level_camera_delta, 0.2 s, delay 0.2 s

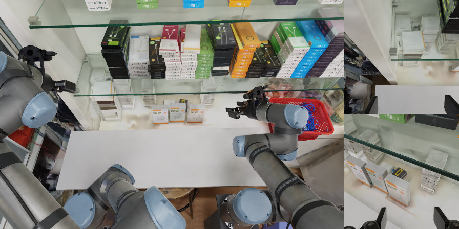R 271 774 541, -43 67 60, 84 5 54, 65. L -410 568 472, -4 87 48, 100 2 4, 88. Camera 1127, -1 84 54, 100 1 0

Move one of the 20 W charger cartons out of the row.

R461645528524454506501
